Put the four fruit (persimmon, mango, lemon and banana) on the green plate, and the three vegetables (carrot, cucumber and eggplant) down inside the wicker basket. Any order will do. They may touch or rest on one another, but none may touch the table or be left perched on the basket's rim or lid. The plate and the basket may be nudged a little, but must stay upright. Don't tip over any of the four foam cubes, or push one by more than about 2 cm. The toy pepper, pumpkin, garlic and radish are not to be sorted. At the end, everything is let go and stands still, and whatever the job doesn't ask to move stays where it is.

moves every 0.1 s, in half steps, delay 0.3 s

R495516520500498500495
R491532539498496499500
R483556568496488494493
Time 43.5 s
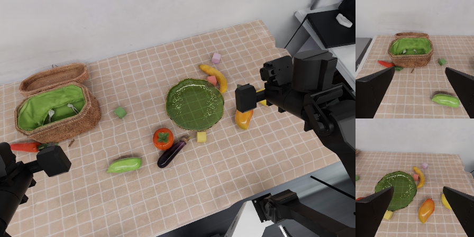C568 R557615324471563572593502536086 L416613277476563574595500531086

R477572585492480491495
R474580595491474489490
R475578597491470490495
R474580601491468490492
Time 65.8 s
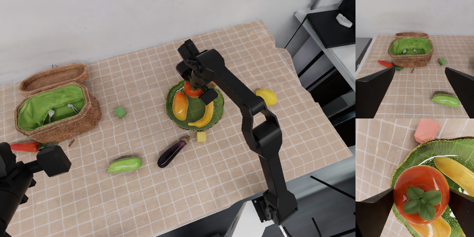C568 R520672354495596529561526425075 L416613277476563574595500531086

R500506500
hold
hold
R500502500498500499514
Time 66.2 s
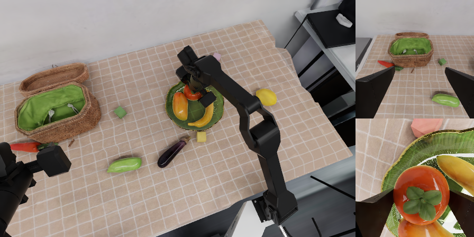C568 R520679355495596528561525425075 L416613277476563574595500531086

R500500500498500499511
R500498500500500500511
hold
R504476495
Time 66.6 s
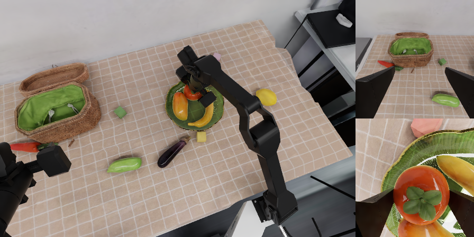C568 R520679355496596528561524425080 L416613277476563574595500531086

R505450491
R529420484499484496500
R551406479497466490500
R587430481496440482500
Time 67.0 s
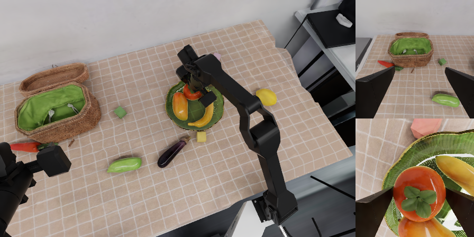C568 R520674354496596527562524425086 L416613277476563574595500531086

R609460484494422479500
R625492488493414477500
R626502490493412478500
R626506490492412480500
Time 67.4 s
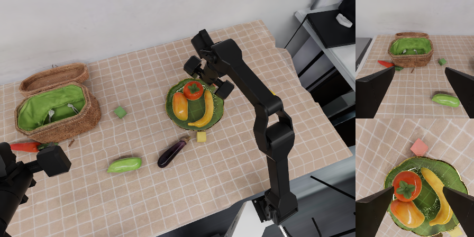C568 R536660351495597523587515452086 L416613277476563574595500531086

R626504490491412482500
R628504491493412485500
R628506491492412487500
R626504490491414489500
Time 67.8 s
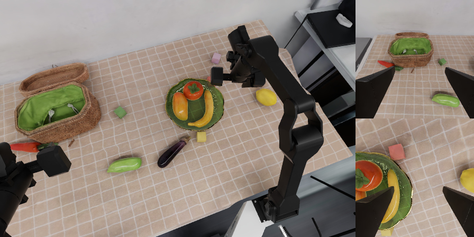C568 R562660349495599514599503510086 L416613277476563574595500531086

R626504490491418489500
R604502493494446492500
R580502495499472497500
R539502496500492500500
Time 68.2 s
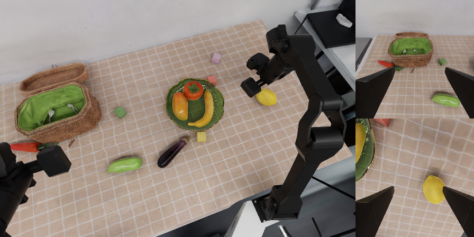C568 R588661347496600505576500565086 L416613277476563574595500531086

R511502498
hold
hold
hold
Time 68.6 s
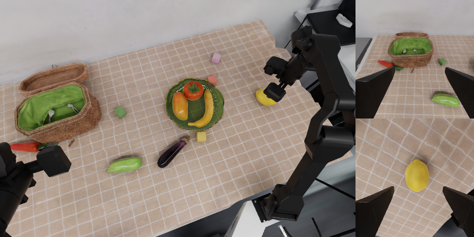C568 R598661346496600504567500574086 L416613277476563574595500531086

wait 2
R501528504
R502560505
R502582507
R500588506
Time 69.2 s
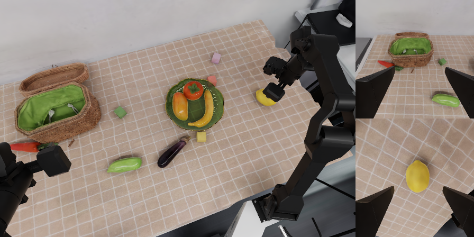C568 R598663346496600504567500574086 L416613277476563574595500531086

R501568504
R501548503
R501520504500498500460
R498506499500498500460
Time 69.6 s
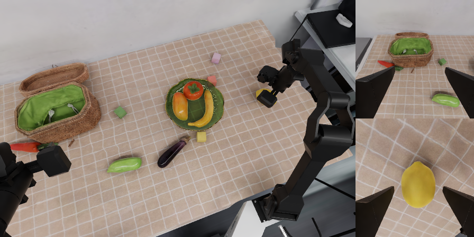C568 R598677347496600504567500574086 L416613277476563574595500531086

R500502500500500500460
R500500500500500500460
R500500500500500500460
R500500500500500500460
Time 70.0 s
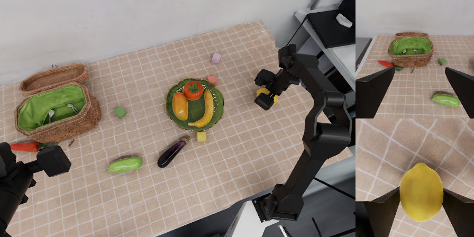C568 R598681347496600504567500574056 L416613277476563574595500531086

R500500500500500500460
R490474499
R480450495
R470430494
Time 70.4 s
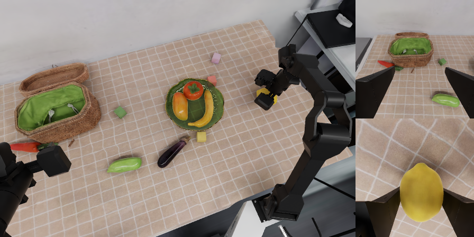C568 R598681347496600504567500574056 L416613277476563574595500531086

R468422493
R482450498
R494484498
hold
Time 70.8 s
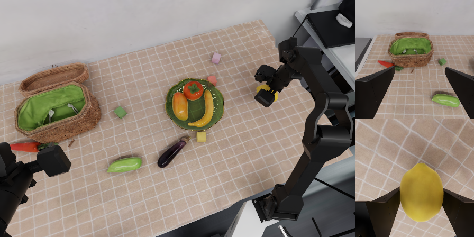C568 R593669346496600504567500574056 L416613277476563574595500531086

hold
hold
hold
R472494497
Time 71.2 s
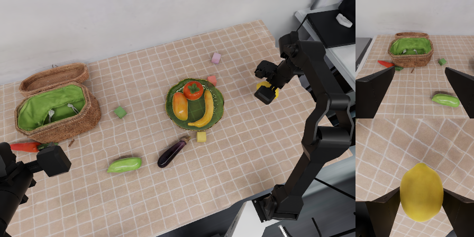C568 R593667346495600504567500574056 L416613277476563574595500531086

R445486494
R403476486501496498490
R381468483501494496490
R367466480504490495490
R364466479504490495490
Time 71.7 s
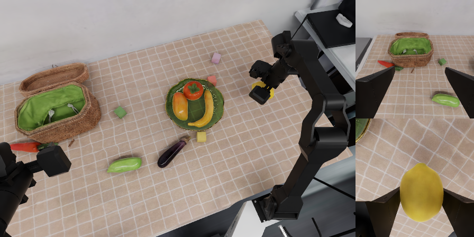C568 R585665345496600504567500575056 L416613277476563574595500531086

R365466475504490495490
R365466473504490495490
R367468474509490499490
R369468476513492500490
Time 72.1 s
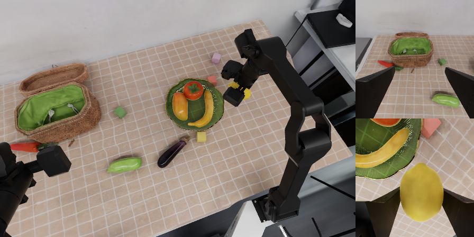C568 R559659341499600506561496579056 L416613277476563574595500531086

R393496480509492499490
R419524483501494496490
R455574489496494492490
R475608494495492490490
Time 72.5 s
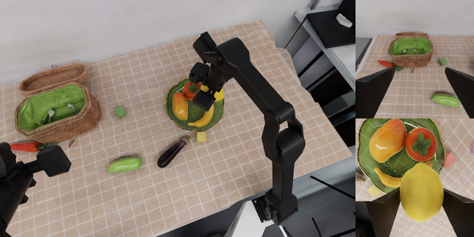C568 R532653336501599511556490582056 L416613277476563574595500531086

R491604497496496492490
R498580499
R500550500
R499538502502498501490
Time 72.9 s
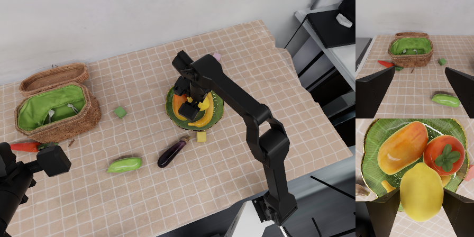C568 R523671333506599509551489585056 L416613277476563574595500531086

R499518502
R500506500
hold
hold
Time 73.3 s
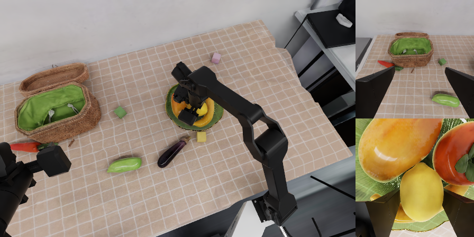C568 R523679334506599510551488585056 L416613277476563574595500531086

hold
hold
R500498500500500500524 L518518502494502504500
R500498500500500500524 L534536505491506508500
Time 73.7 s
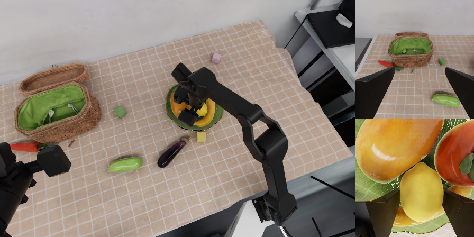C568 R524679333506599509551489585056 L416613277476563574595500531086

R500500500500500500522 L554556508473520523496
R500500500 L561564506456530536495
R503476499 L568568506445540543494
R508452496 L566568505443544542500
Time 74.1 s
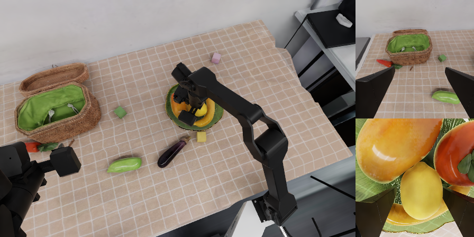C568 R524679333506599510551489585078 L421618277475566571596506528085

R523418493510512508500 L565566507443548538500
R542396489520522515500 L568566506442550535500
R562392485531536527500 L566566505443552531500
R572394480536544536500 L568566506442554527500
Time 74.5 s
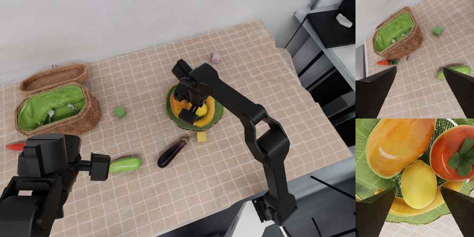C568 R525672333506599510551488585078 L435632279473582551593536492080

R579398478538548543507 L568564506442556521500
R582398477537546546507 L568564506441556518500
R580398476532542549500 L568562506443556512500
R577400478530538548500 L568564506444554508500
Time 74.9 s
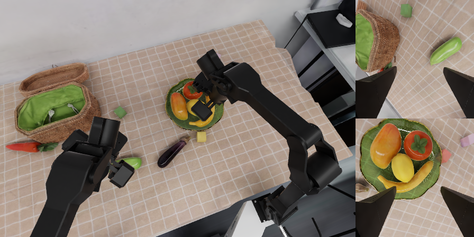C568 R537651330493594532574483566080 L449645280470592526573540444080

R561422481520524534500 L559554507463538502500
R548442484511512518500 L551546507480520502500
R522470493504504506500 L530524504494506500500
R506490496 L510508501
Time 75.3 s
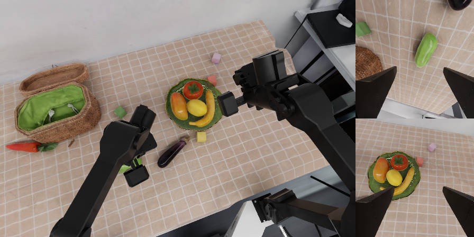C568 R554629325477577559593500536085 L464660280467595499539512409080

hold
hold
hold
hold
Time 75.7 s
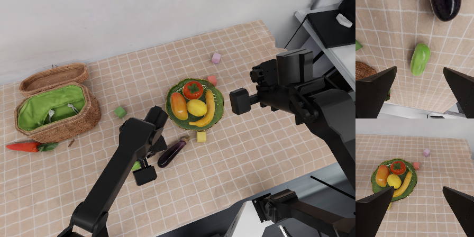C568 R557625324475576560593502536085 L467663281467594497538510408080

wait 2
L492530497489498502500
L486560497479496506500
L482582496477496505500
L483586494482496504500
L487566494490498503500
L491546497
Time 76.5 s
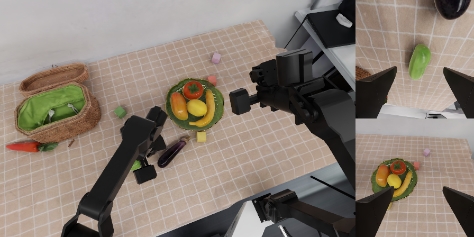C568 R557625324475576560593502536085 L465671281466593489539503408080

L494522498500500500460
L498508499500500500460
L500500500500500500460
L498500499500500500460
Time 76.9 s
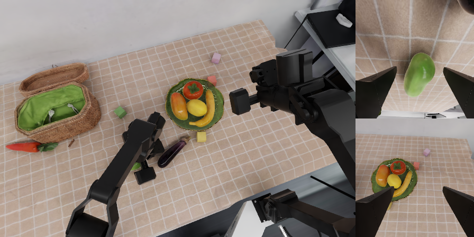C568 R557625324475576560593502536085 L463683280465592483540499408064

L500500500500500500460
L500500500500500500460
L499500502500500500460
L490474505502500501490
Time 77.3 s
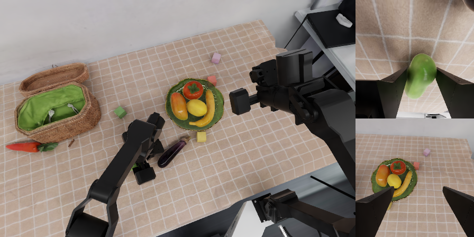C568 R557625324475576560593502536085 L463683280465592483540499408041

L483448511504502499490
L478428516507502498490
L475422519509502499490
L483452511
L495484502
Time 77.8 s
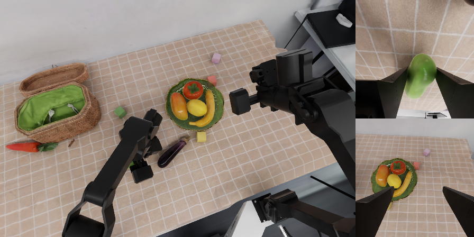C568 R557625324475576560593502536085 L461677281465592485540500408041

hold
hold
hold
hold
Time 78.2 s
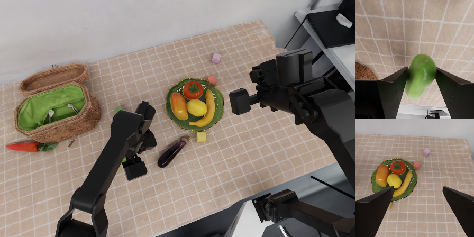C568 R557625324475576560593502536085 L459668283465593488539502408041

L483482511506498500490
L468462525515498499490
L445432543527490494490
L431414553534482493490
L423404558540474488490
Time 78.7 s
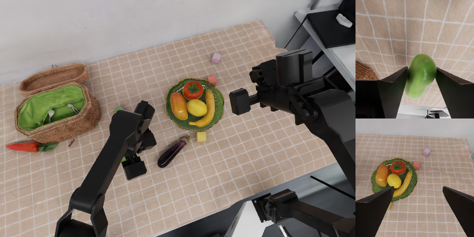C568 R557625324475576560593502536085 L456665285465593491540506409041

L423400558543472485490
L420404561548470483490
L417406563553470482490
L410422571558472479490
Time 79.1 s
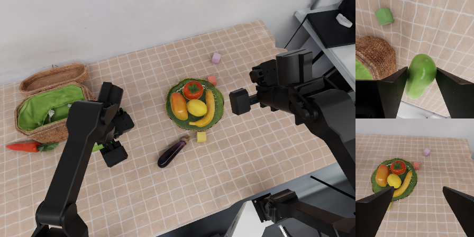C568 R557625324475576560593502536085 L441648297472595511555525420041

L405436575558472478490
L396464581553474476490
L396482583549476474490
L396506583544476471490
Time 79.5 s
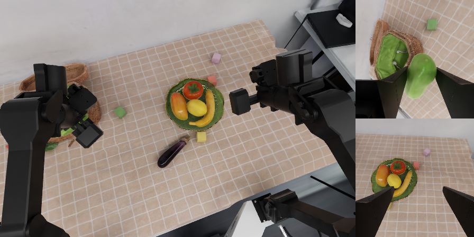C568 R557625324475576560593502536085 L425633309479590537571540443041

L396522581541476467490
L419560565524480466490
L438592551510484463490
L469600528497492472490
